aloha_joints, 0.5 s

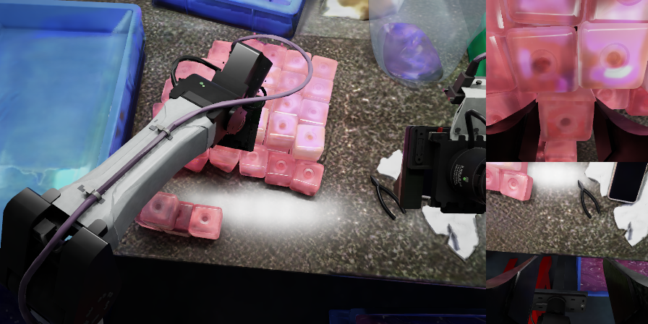R joints -8 77 88 -70 -6 -9, 280 -259 250, 51 2 -86, 5 -100 0, 72. L joints -28 116 98 -47 -11 -16, 414 36 97, 45 -2 -89, -15 -99 -5, 52. Camera 111 -11 705, 38 2 -92, 6 -100 0
[-0.491, 2.028, 1.704, -0.819, -0.195, -0.284, 0.60, -0.145, 1.336, 1.527, -1.229, -0.101, -0.163, 0.83]

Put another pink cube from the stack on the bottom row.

[-0.509, 2.005, 1.741, -0.877, -0.204, -0.287, 0.42, -0.145, 1.336, 1.527, -1.229, -0.101, -0.163, 0.83]
